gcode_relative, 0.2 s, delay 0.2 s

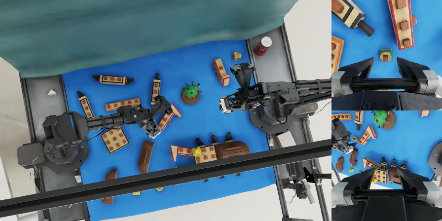R 8 -225 275, 3 33 -94, 6 -94 -33, 54. L 41 93 37, 0 -1 -100, -87 -49 1, 55. Camera -193 47 1399, 20 -3 -98, -18 -98 0

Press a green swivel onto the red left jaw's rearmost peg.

T1 G91 G1 X-0.6 Y-0.1 Z0.0 A0.0 B0.0 C0.0 S55.8
T2 G91 G1 X0.0 Y0.1 Z-4.7 A0.0 B0.0 C0.0 S55.7
